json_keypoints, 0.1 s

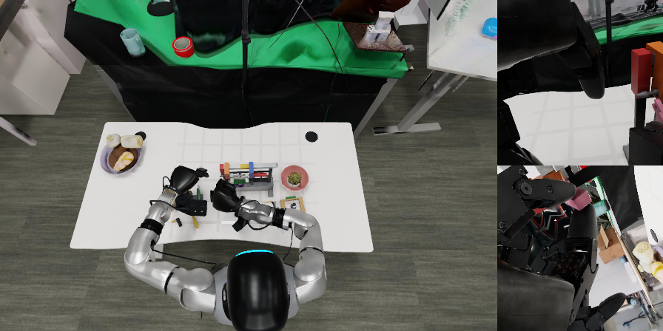R 347 80 169, 87 -3 -50, 2 100 -3, 9, tips -8 79 125, 2 98 123, -44 50 62. L 349 164 187, 9 -26 -96, -70 68 -24, 73, tips -18 -43 127, -21 -129 126, -52 -47 58. Camera 1 3 1077, 42 -2 -91, -8 -100 -2
{"right": {"points": [243.0, 83.5, 228.7, 346.6, 65.3, 169.3, 347.1, 94.8, 168.4], "thumb": [-7.7, 79.3, 124.9], "index": [2.1, 98.3, 123.3], "middle": [-43.8, 50.5, 62.0]}, "left": {"points": [338.3, 195.1, 302.5, 316.1, 195.9, 175.7, 381.1, 132.8, 198.2], "thumb": [-18.4, -42.7, 126.8], "index": [-20.8, -129.2, 125.9], "middle": [-51.6, -47.5, 58.4]}}

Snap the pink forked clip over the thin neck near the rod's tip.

{"right": {"points": [249.1, 83.8, 230.9, 352.9, 70.4, 171.2, 353.3, 90.4, 170.9], "index": [2.1, 98.6, 123.4]}, "left": {"points": [338.4, 195.1, 302.4, 314.0, 197.8, 174.9, 383.1, 131.0, 198.7], "thumb": [-18.4, -42.8, 126.8], "index": [-20.8, -129.0, 125.9]}}
